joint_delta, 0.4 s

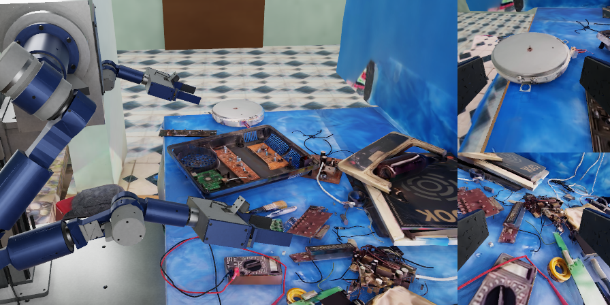R joints -137 69 120 -144 32 33 -13, 399 -408 118, 94 -2 -34, 9 -95 29, 86. L joints -43 -89 109 -145 33 34 -21, 383 393 102, 92 0 -39, 0 -100 0, 86. Camera 120 -1101 704, 22 85 -48, 97 -25 1

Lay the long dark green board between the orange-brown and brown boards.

L418687482457315659472500
